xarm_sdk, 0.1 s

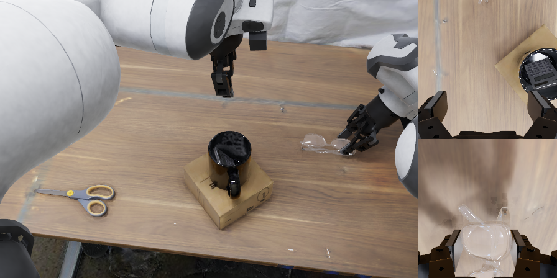R 628 -268 36, -18 47 -87, -98 0 21, 44. L 545 43 338, 19 -15 -97, -98 -2 -19, 76. Camera 23 24 878, 56 6 -82, 11 -99 0
right.set_servo_cartesian([627.6, -268.4, 35.6, 166.7, 27.2, -96.2])
right.set_gripper_position(440)
left.set_servo_cartesian([544.6, 43.0, 338.4, -169.0, -8.9, -90.8])
left.set_gripper_position(760)

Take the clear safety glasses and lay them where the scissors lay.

right.set_servo_cartesian([627.8, -268.5, 35.5, 166.7, 27.2, -96.3])
right.set_gripper_position(798)
